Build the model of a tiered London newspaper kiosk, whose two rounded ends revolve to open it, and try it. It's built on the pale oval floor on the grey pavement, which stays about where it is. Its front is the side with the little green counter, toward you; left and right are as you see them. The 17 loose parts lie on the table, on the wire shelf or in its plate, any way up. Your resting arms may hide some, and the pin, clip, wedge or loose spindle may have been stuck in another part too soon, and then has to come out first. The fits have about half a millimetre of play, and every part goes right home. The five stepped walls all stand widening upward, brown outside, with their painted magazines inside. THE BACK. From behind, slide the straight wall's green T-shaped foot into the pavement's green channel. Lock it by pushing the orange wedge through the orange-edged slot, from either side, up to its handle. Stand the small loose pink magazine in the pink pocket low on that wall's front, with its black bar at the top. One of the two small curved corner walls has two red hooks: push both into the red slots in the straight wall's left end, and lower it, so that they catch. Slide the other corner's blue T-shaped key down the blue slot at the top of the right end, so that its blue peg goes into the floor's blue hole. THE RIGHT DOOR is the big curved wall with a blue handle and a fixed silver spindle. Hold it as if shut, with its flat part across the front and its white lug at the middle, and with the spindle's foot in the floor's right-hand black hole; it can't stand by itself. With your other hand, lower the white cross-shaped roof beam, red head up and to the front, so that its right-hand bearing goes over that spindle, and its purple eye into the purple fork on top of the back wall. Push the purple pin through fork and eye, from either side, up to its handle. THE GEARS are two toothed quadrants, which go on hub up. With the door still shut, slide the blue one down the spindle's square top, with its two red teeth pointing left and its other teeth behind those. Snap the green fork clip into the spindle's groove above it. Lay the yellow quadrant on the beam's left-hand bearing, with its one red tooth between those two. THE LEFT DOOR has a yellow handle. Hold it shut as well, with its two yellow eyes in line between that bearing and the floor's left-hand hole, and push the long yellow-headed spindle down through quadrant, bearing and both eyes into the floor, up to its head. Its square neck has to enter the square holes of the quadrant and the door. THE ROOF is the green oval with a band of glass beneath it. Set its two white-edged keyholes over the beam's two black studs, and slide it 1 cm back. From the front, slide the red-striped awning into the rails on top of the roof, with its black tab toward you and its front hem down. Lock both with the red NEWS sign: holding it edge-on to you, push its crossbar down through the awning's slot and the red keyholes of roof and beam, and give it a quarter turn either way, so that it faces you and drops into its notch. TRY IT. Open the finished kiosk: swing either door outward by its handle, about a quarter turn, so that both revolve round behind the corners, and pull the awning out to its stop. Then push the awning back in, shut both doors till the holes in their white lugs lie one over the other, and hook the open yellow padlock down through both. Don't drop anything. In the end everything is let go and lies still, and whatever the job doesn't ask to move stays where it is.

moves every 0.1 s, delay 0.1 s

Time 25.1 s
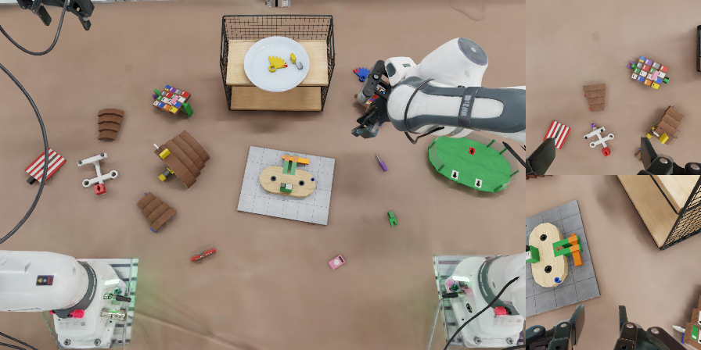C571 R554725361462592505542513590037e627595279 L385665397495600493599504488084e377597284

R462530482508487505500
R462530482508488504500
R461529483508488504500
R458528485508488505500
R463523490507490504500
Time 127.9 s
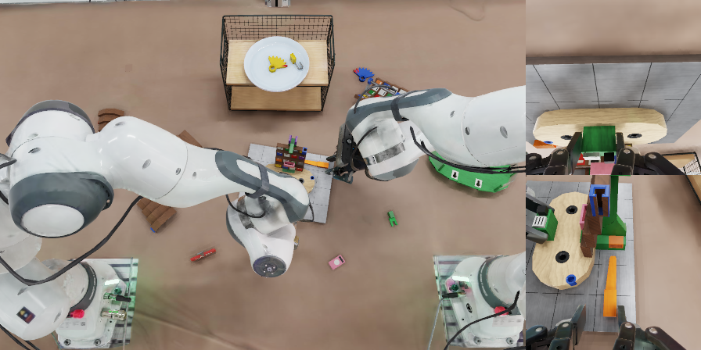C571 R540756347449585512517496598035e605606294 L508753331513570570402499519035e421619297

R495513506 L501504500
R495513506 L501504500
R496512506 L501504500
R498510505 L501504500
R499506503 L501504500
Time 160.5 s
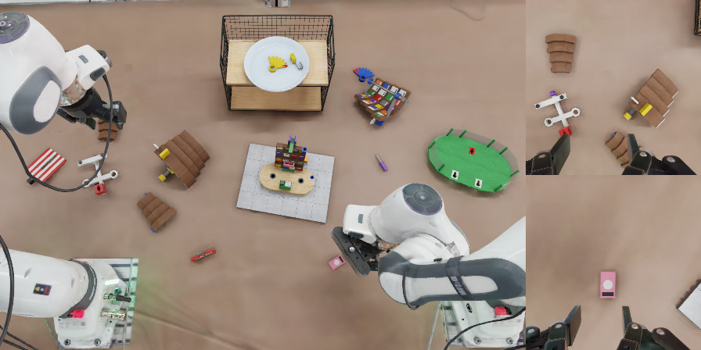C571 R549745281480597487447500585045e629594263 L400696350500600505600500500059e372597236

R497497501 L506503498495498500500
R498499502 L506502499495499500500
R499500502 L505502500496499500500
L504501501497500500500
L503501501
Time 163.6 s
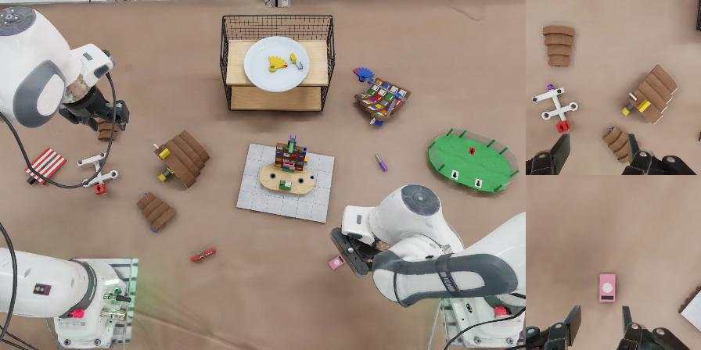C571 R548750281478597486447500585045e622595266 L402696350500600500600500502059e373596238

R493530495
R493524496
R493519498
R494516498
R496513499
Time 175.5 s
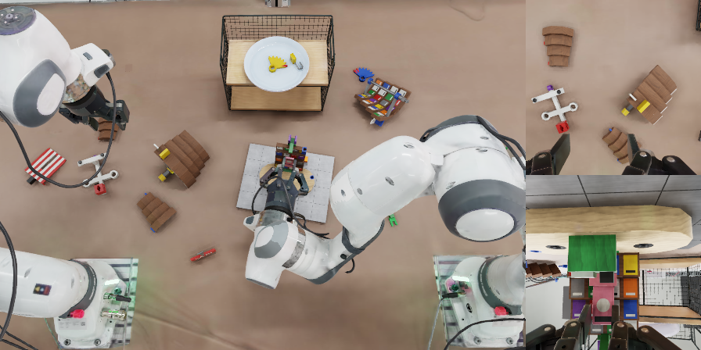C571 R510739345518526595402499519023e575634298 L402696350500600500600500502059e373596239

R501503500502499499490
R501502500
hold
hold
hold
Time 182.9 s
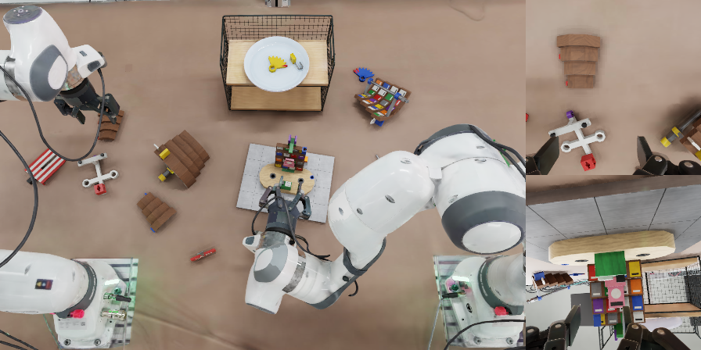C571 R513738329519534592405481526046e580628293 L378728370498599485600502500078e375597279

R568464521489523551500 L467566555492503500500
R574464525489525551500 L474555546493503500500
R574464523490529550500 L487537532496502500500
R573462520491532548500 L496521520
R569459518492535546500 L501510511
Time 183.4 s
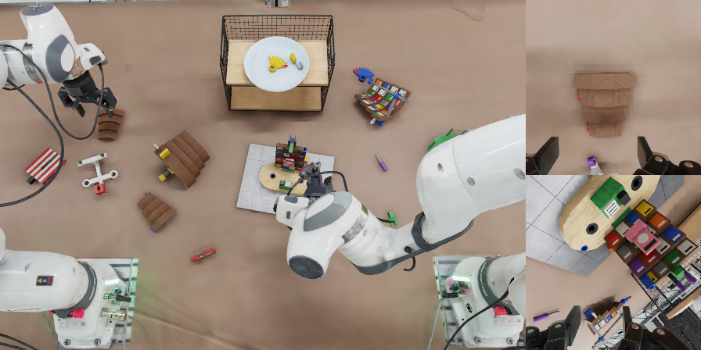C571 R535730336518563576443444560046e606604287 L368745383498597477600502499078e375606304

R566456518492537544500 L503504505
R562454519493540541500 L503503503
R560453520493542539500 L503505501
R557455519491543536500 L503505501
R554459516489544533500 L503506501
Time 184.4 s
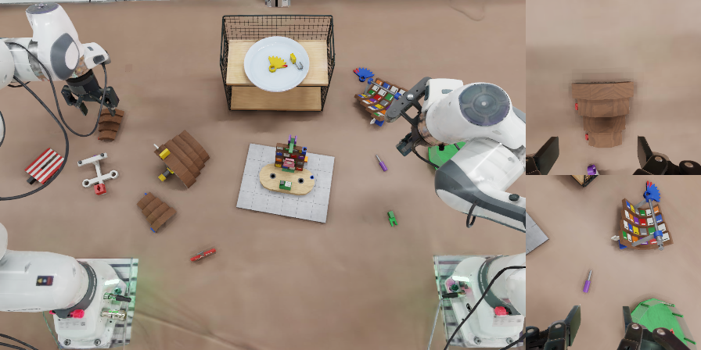C571 R587709349508596528578477558046e643597241 L368747385497597476600502497078e375608308

R552463518479551514500
R542466518482543510500
R532471517484535507500
R514481514489522504500
R502489511493512501500
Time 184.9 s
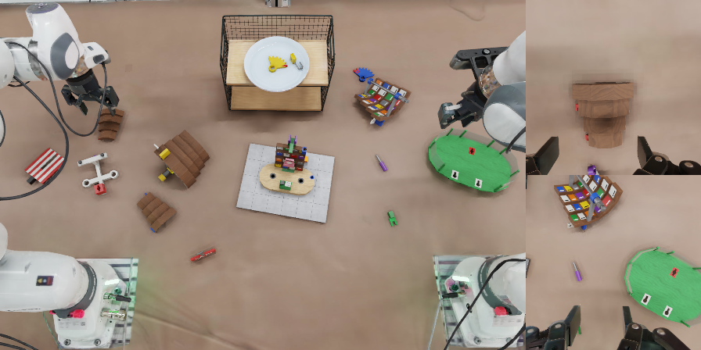C571 R607699352500600504600500509046e645598240 L368747386497597476600502497078e375609308

R495495510495505500500
R493497509495502499500
R493496509496501499500
R493495509496501499500
R493495510497501500500
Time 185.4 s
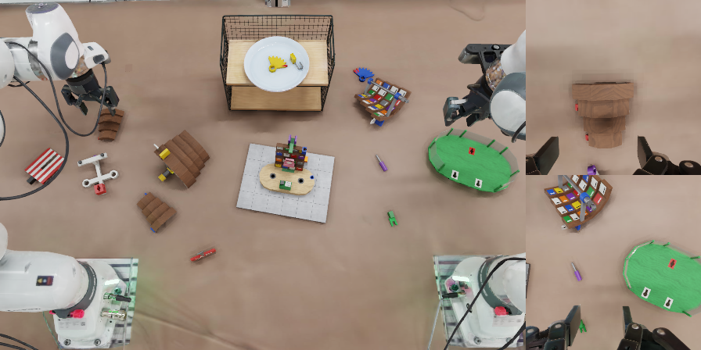C571 R609698352499600501600501502046e645597241 L368747386497597476600502497078e375609308

R493495509
R494497507
R497498504
R499498501
R501498499
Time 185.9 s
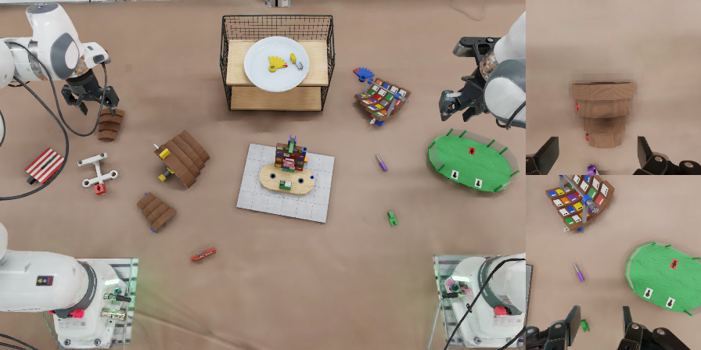C571 R607697355500600498600500502046e643596246 L368747386497597476600502497078e375608308

R502498498
R502499498
R501499497
R501499497
R501499497
R501499497
R501499497
R501499497
R501499497
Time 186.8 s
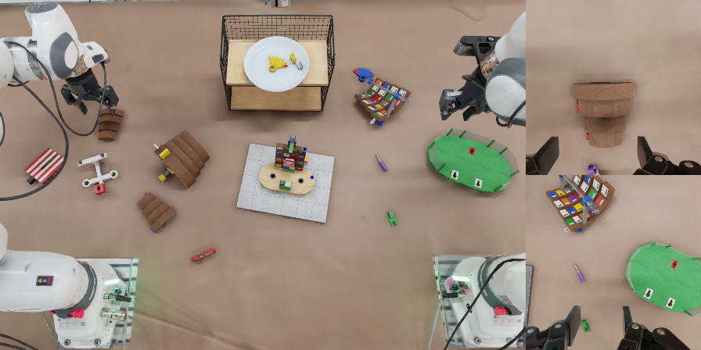C571 R607697355499600498600501501046e644596246 L368746386497597476600502497078e375608307

R501500497
R501501498
R501502498
hold
hold
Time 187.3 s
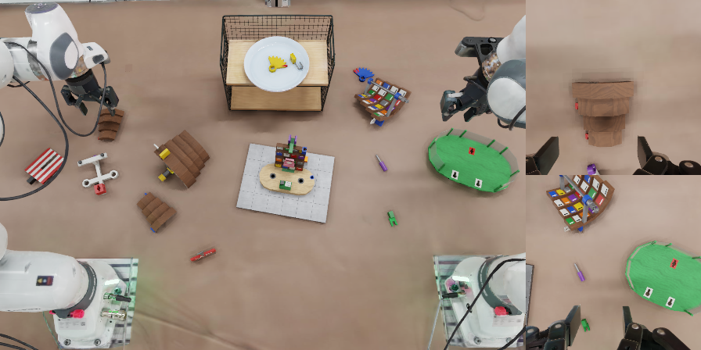C571 R607697354499600499600501501046e644596245 L368746385498597476600502497078e375608307

hold
R500500502
R500500502
R500500502 L500505500
R500500502 L500509499
R500500502 L500517498
R500500502 L499523498
L499526500
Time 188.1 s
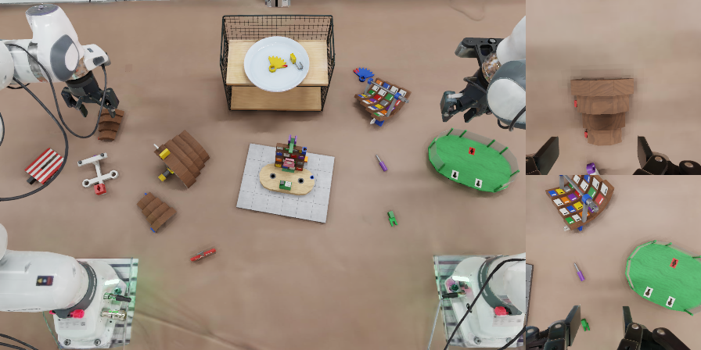C571 R607697354499600499600501501046e644596245 L368748383498597476600502497078e375608307

L499528501502500500500
L499528503
L499527503
L499525503
L499524504
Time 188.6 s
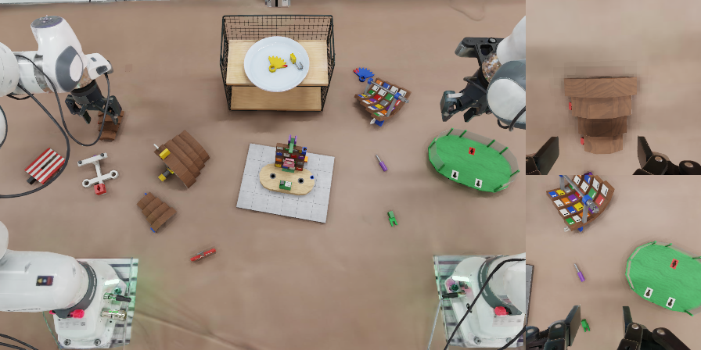C571 R607697354499600499600501501046e644596245 L368754381498597477600502498078e375610309

L499524504
L499524504
L499524504
L499523504
L499520505
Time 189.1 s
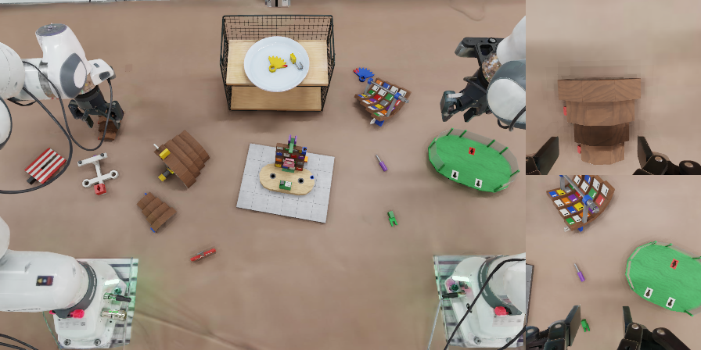C571 R607697354499600499600501502046e644596245 L368759380497597477600502498078e375611311

L499517505
L500514506
L500512506
L500511506
L500511506
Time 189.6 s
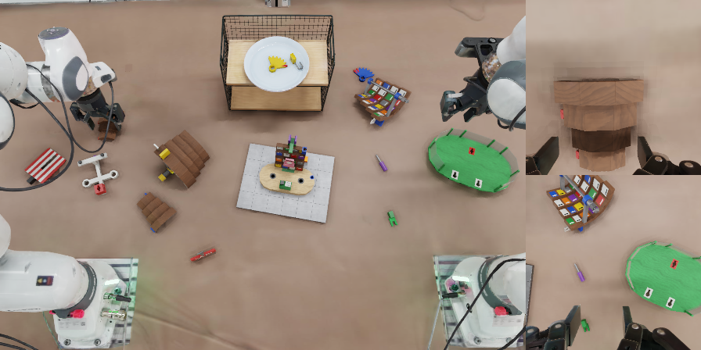C571 R607697354499600499600501502046e644596245 L368761380497597477600502498078e375612312

L500511506
L500510505
L500508505
L501504505
L501500505
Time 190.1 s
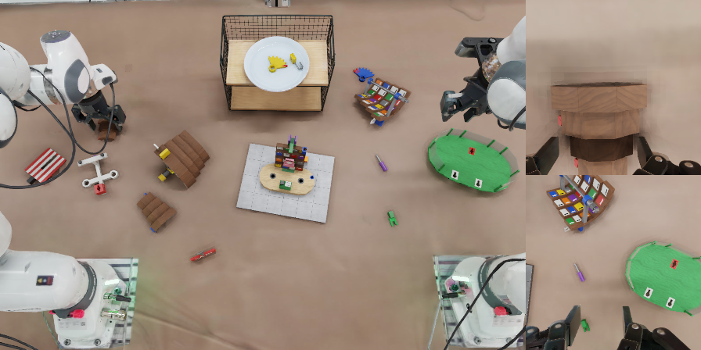C571 R607697354499600499600501502046e644596245 L367764380497597477600502498078e375613314

L501498504
L500498502
hold
hold
L500499498
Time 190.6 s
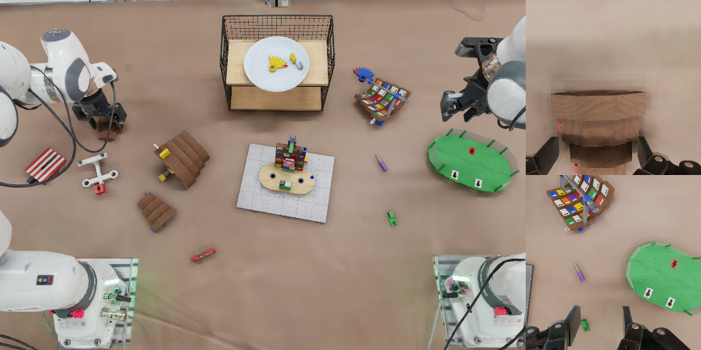C571 R607697354499600499600501502046e644596245 L368764382498598478600502497078e374614314

L500499498
L500499498
L500499498
hold
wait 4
L500499500500500500460
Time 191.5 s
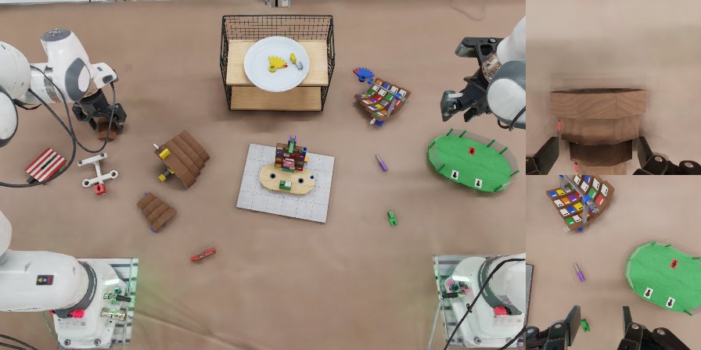C571 R607697354499600499600501502046e644596245 L368764382498597477600502497078e374614314

L500499500500500500460
L500499500500500500460
L500500500500500500460
L500500500500500500460
L500500500500500500460
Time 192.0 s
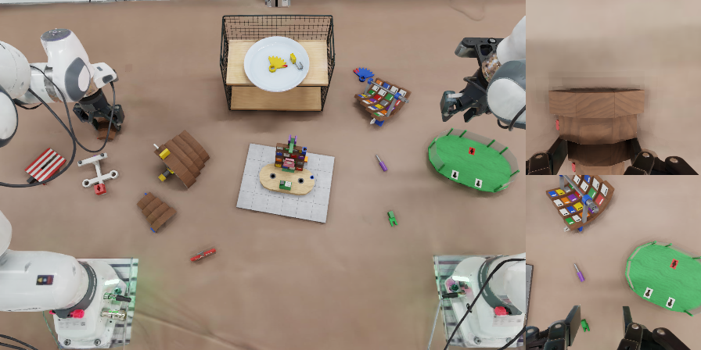C571 R607697354499600499600501502046e644596245 L368763382498597477600502497062e374614314

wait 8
L500493500
L500487500
L501466499
L502445499500501499490
L508425496502506497490
L514413493503510494490
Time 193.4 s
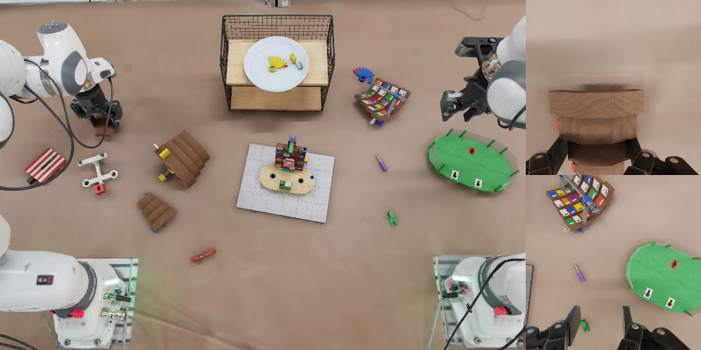C571 R607697355499600499600501502046e644596245 L368754383498597476600501496062e374610309

L521409488504513492490
L524410484504515491490
L526414480504517490490
L527418479504518490490
L535425476505520489490
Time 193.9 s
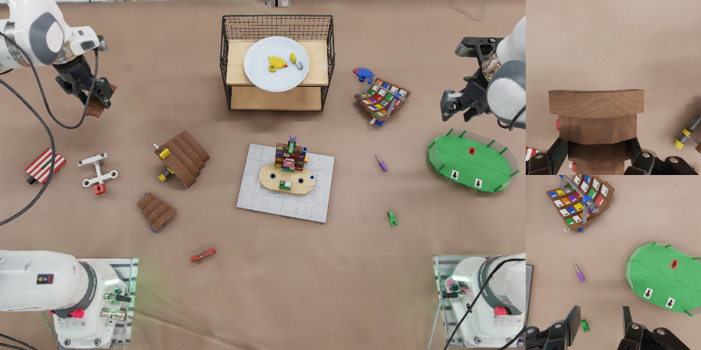C571 R607697355499600499600501502046e644596245 L377723382505598479597490477062e375600292

L542431476507522488490
L555446473508524487490
L564458470509526486490
L572475466510527486490
L575486464510527487490
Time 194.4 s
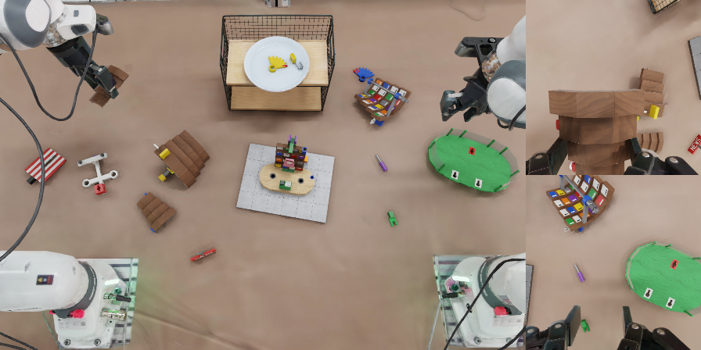C571 R607697355499600499600501502046e644596245 L397699375518597483581476447062e377595274

L576494464511527487490
L575497467513526487490
R486497496500498503495 L574499468515526487490
R471495491500496506495 L573500469516525487490
R446491483500493511494 L573500469517525488490
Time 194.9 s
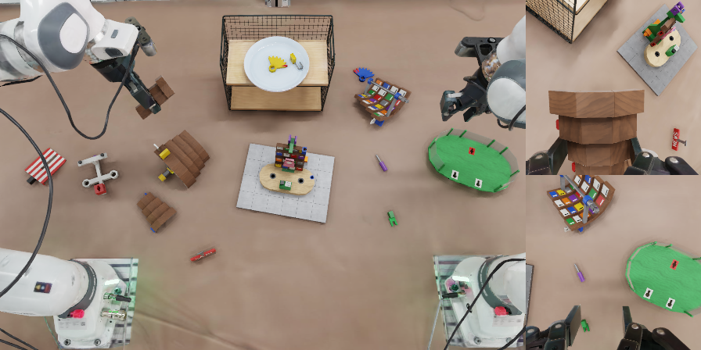C571 R606697354498600499600502502043e644596245 L429695364531594486550471418062e379594265

R426487476501491515500 L573501469517524488490
R415485472502490518495 L573502470518524488490
R413483469503489519500 L572502471519524488490
R414482468504489519495 L572504472520524488490
R417481467504490520500 L572505472520523488490
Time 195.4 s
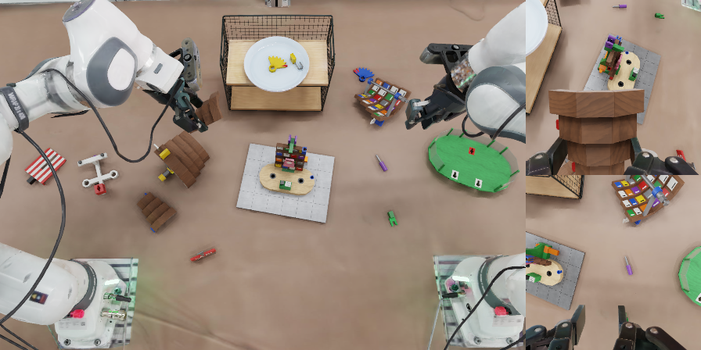C571 R575693346478598498596522516036e647596246 L464695352545589492510486401062e380594261

R418482467505490520500 L572507473520523489490
R419483467505490520500 L574510475521522490490
R420485467505491519500 L575517478521523490490
R420488467505491519500 L576523479522523489490
R420490468505491518500 L559530487519520491490
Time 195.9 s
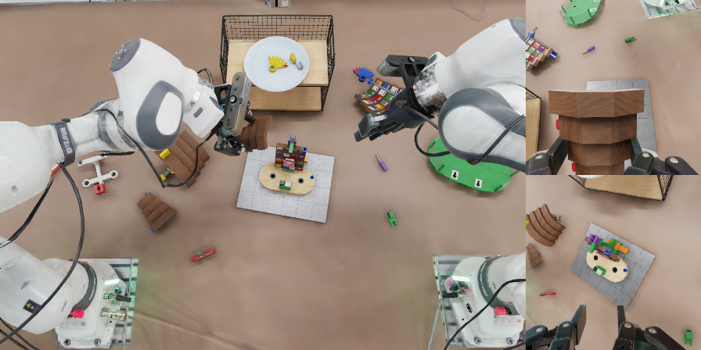C571 R546685337457590499586542530034e649596249 L491696341556583498480511403062e383594262

R420492470505491518500 L543533495515515493490
R433493476504493515500 L524525504510508496490
R445494482503495512500 L512514508506503498490
R466495491502497508500 L507505509503500499490
R481496497501499505500 L505499507
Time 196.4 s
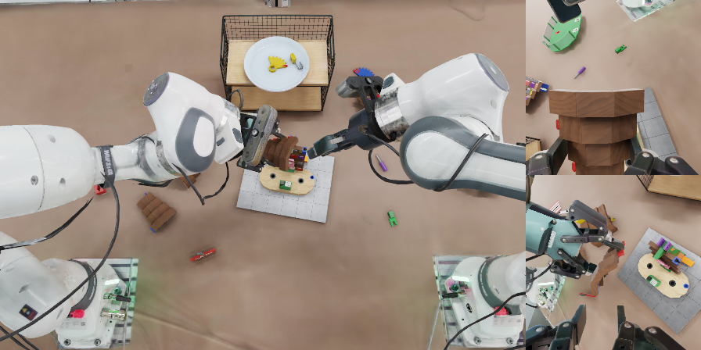C571 R521682326440580499573555541034e646594255 L503705337562578499465527410062e391595269

R492497499 L503498506
R496496499 L502500505
R498496498 L501501504
R498497498 L501502503
R498497498 L501502502
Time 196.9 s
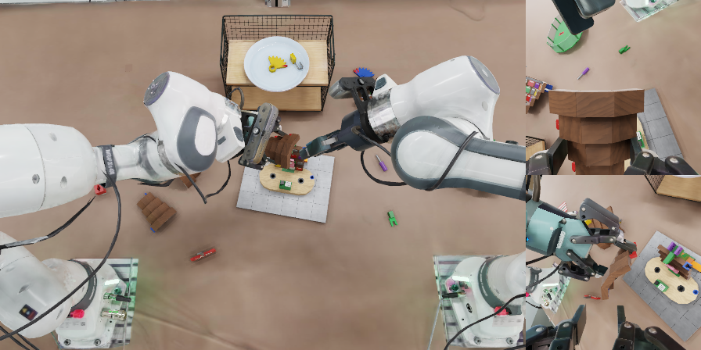C571 R517682326438579499571556542034e645594257 L504704338563578501466528410062e391596270

R499498498 L501502501
hold
hold
R502500499
R502501499
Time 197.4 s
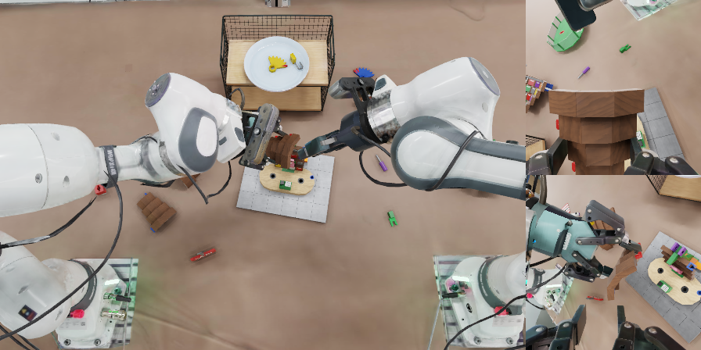C571 R517681326437578499570557542034e645594257 L504705338563578501466528410062e392596270

R502501499
R502501499
R502501499
R502501499
R502501499
R502501499
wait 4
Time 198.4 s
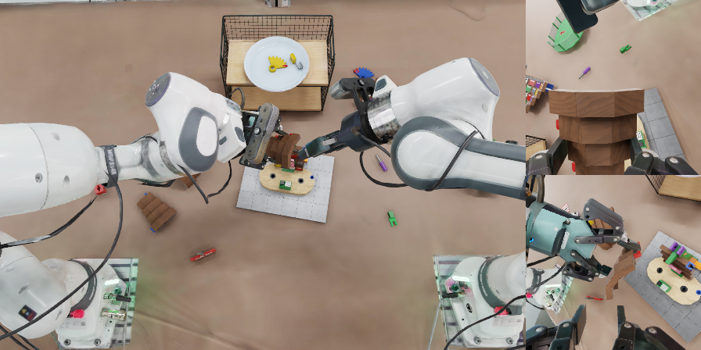C571 R517682326437578499570557542034e645594258 L504705338563578501466528410062e392596270

R501498499
R501498499
R501498499
R498502499
R496506499
R491513500
R488519501501499499500
R485522502
R483524504
R482523505
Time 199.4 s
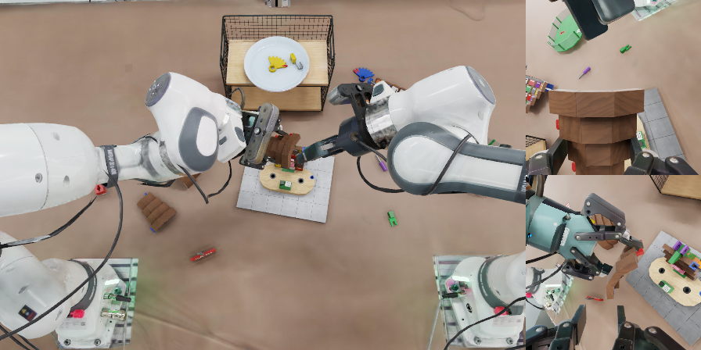C571 R516684325437577499570558543034e644594258 L504705338563578501466528410062e392596270

R482521506
R481518506
R479516506
R478515506
R477516506
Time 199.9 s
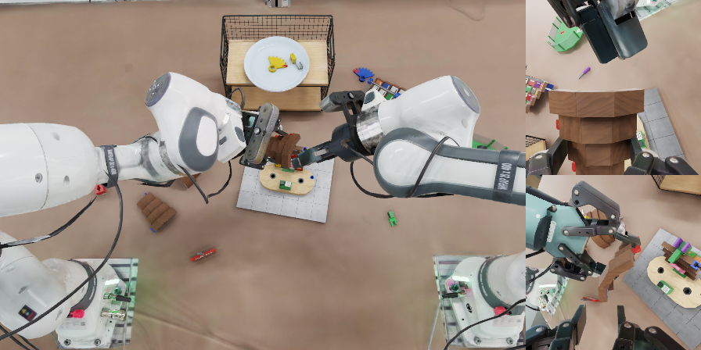C571 R513690324437578499570557543034e640594262 L504705338563578501466528410062e392596270

R478516507
R478515507
R480513507
R481510506
R483508506
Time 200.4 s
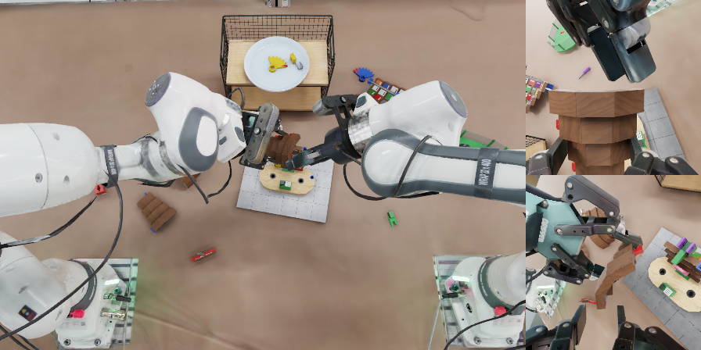C571 R511694324437578499570557543034e636593264 L504705338563578501466528410062e392596270

R485506506
R486505505
R487505505
R487505505
R488505505
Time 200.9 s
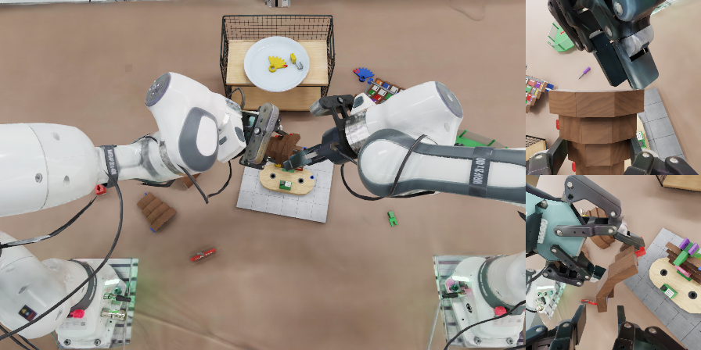C571 R509694325437578499570557543034e634594265 L504705338563578501466528410062e392596270

R491505505
R495503504
R499501503
R502499501
R504497500
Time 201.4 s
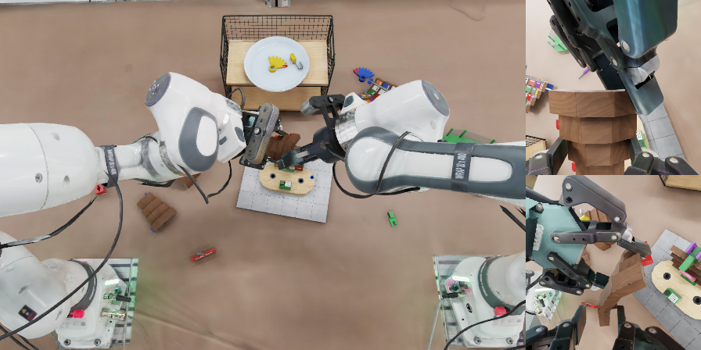C571 R506696326438578499571556543034e630594268 L504705338563578501466528410062e392596270

R504497500
R504497499
R503497498
R503497497
R503497497
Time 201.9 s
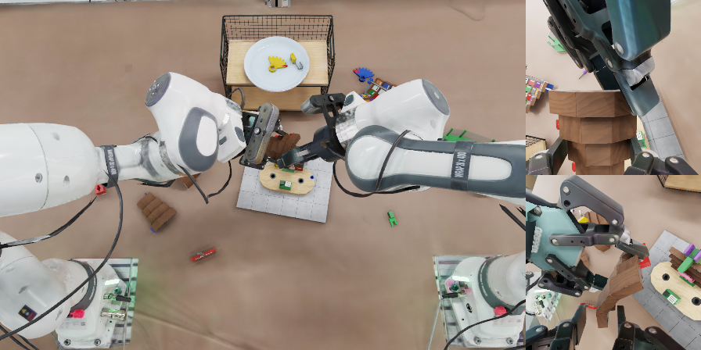C571 R506696326438578499571556543034e630594268 L504705338563578501466528410062e392596270

R503497497
R503498498
R503499498
R503500498
R504502497
R503502497
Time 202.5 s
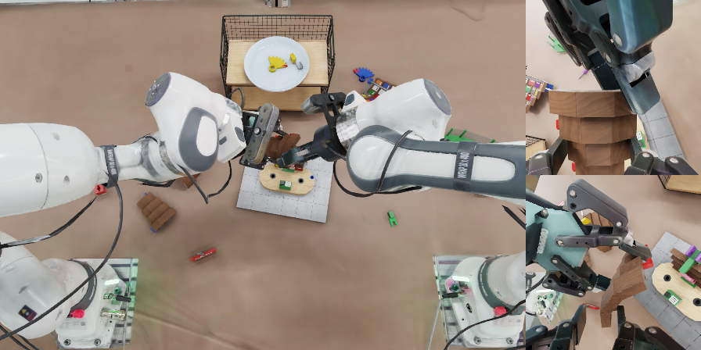C571 R506695326438578499570557543034e631594267 L504705338563578501466528410062e392596270

R503502498
hold
hold
hold
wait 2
R499500500500500500466
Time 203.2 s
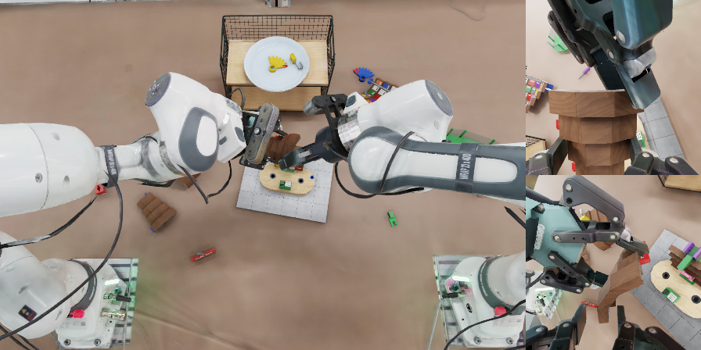C571 R507696326438578499570556543034e631594267 L504705338563578501466528410062e392596270

R499500500500500500466
R499500500500500500467
R499500500500500500483
R499499500500500500489
R499499500500500500489
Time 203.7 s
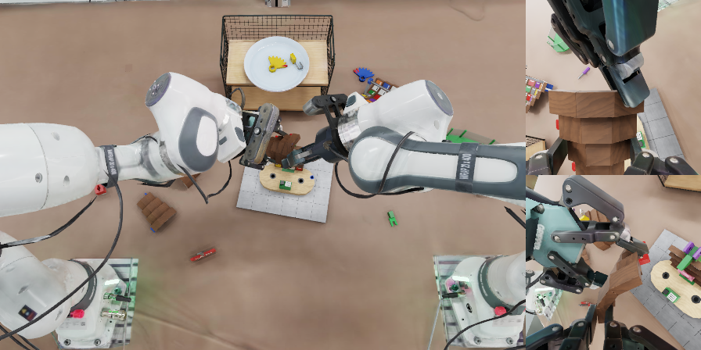C571 R507696326438578499570556543011e631594267 L504705338563578501466528410062e392596270

R499499500500500500489
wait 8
L499500500500500500516
L499500500500500500516
L499500500500500500516
L499500500500500500512
hold
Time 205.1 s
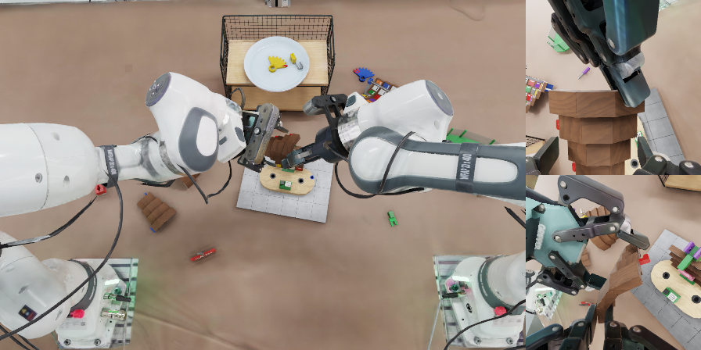C571 R507696325438578499570557543011e631594267 L504705338563578501466528410078e391596270

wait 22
L497496500
L495493500
L488484500
L481477500
L472468499
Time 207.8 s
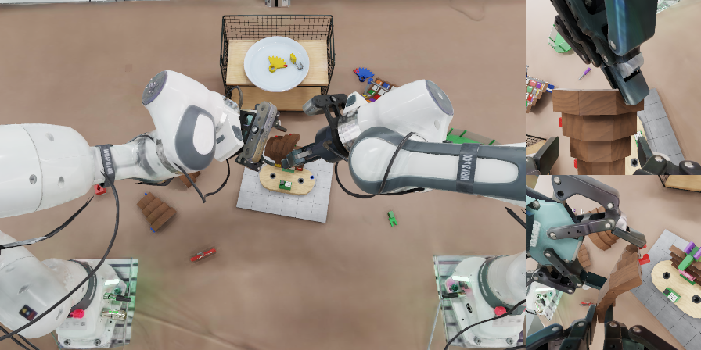C571 R507695326438578499570557543011e632594267 L503703338563578501466528410078e390595268

L466461499
L468464498
L472470498
L482483498
L490494499
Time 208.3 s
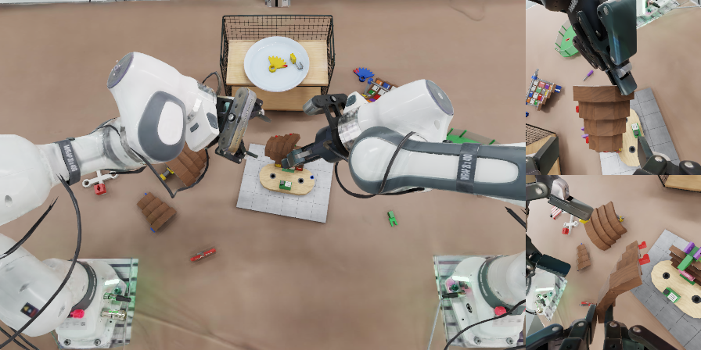C571 R507695326438578499570557543011e632594267 L493690338564577500466529411078e381594258

L496501500
L499504502
L500502502
L502501503
L502500502
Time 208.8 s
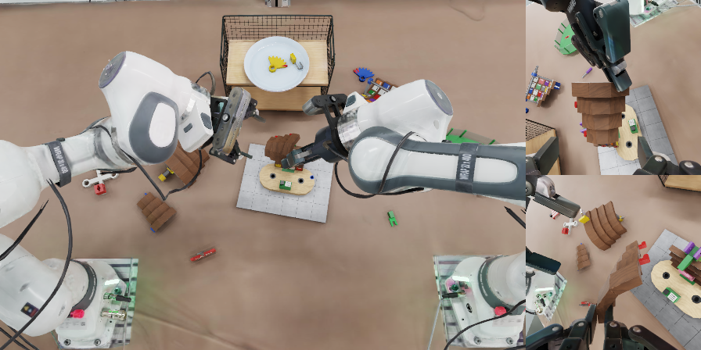C571 R507696326438578499570556543010e631594267 L491689338563578501466528410078e379594255

L503500501
L504500501
L504500501
L504500501
L504500501
L504500501
L503500501
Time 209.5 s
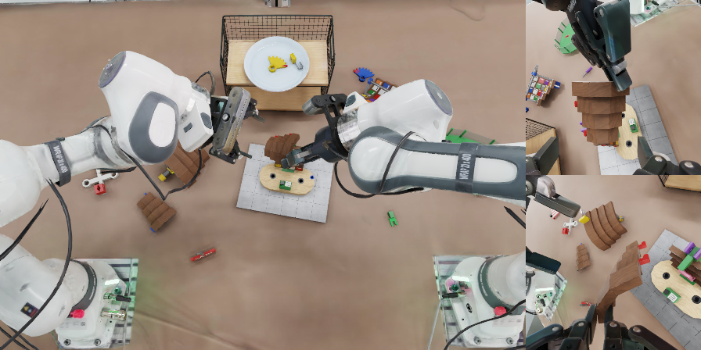C571 R507696326438578499570557543010e631594267 L491689338562578501466528410078e379594256

L502500502
L501501502
L501500501
hold
hold
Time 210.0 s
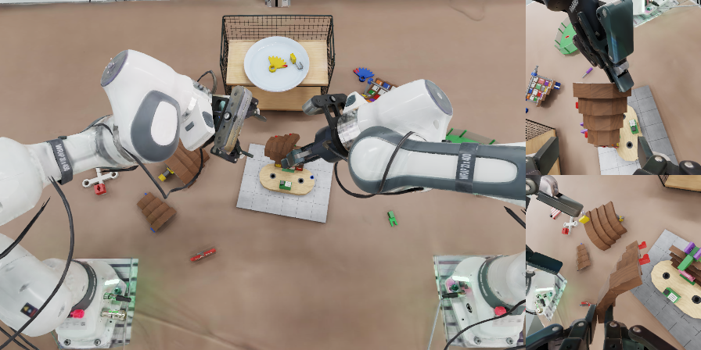C571 R507696326438578499570557543010e631594267 L492689338563578501466528410078e380594256

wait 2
L500492488505503502500
L501483476509505504500
L503468455515509507500
L503454437520512508500
L503448425526516511495
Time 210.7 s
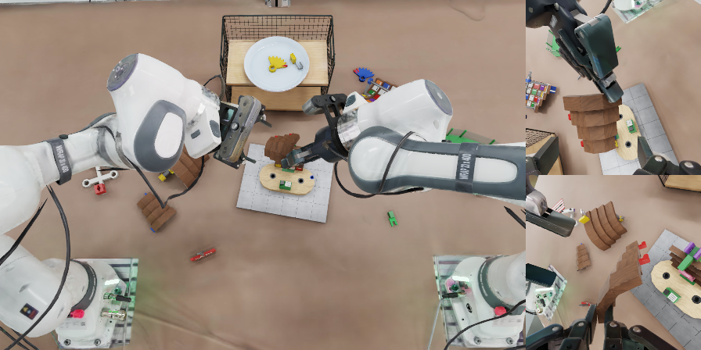C571 R507696326438578499570557543010e631594267 L495686332558581502457533416078e378594252

L499450418530519514495
L498465425534524519491
L500478435536528523500
L505493461536530528494
L510502484534531531500
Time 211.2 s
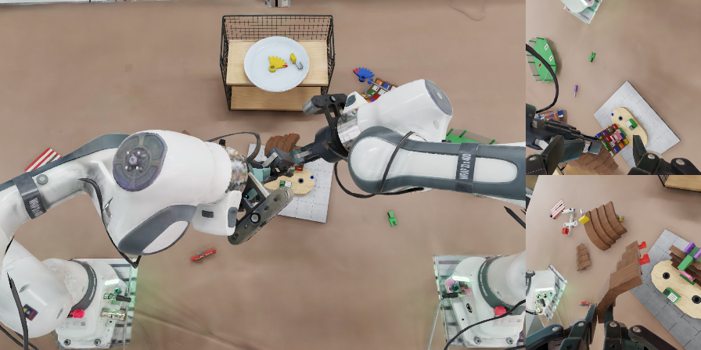C571 R507696326438578499570557543010e631594267 L501670302543588521426548452069e371598233

L513525512529529531500
L516545529523528531500
L514569536515523526500
L513584535508518521500
L512590531503515515500
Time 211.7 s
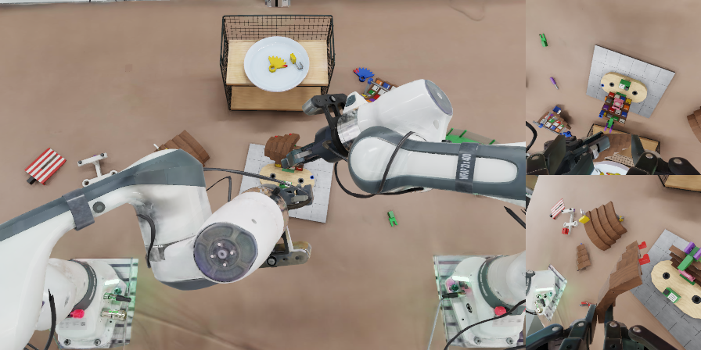C571 R507696326438578499570557543010e631594267 L504684307519587546402522498067e383597239

L509592526501511511500
L504585518499508509500
L505568511497506505500
L507568509496506505500
L507574514497506507500
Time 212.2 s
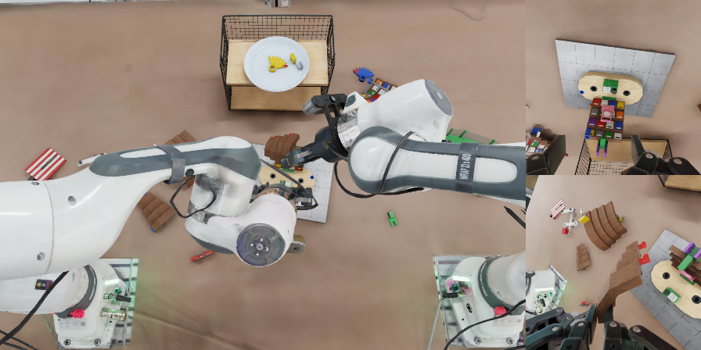C571 R507696326438578499570557543010e631594267 L505710317513585550401510509067e396597265

L507585516498507509500
L507580510496506509500
L506569506497505508500
L506539502498503505500
L506513501
